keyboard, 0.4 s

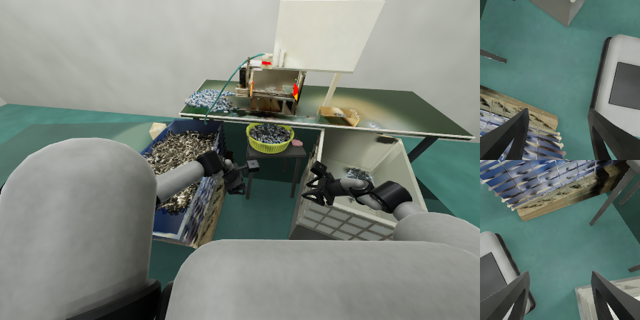R 259 532 352, -59 72 38, 54 1 84, 56. L 6 552 380, 42 91 8, 20 -1 -98, 54. Base. Camera 588, 0 72 69, 100 0 0

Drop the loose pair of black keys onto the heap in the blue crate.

R> x1 L> x1 B 20 2 -0.9
